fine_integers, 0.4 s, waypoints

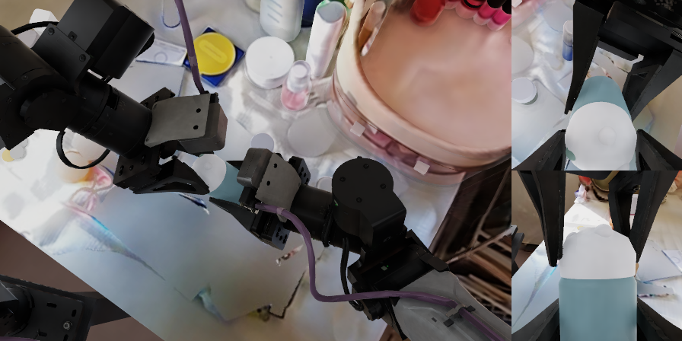R 226 38 160, 14 95 -27, 99 -14 1, 44. L 230 70 196, -8 -69 -72, -95 -17 26, 45. Camera 112 -25 704, 25 6 -97, 23 -97 0
22596,3786,16040,-15261,-13317,-11599,4406,22960,6980,19559,19370,-14660,5078,4460

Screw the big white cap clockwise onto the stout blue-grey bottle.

22255,3638,16025,-15207,-13296,-11389,0,22721,6947,19577,16014,-19045,7040,0
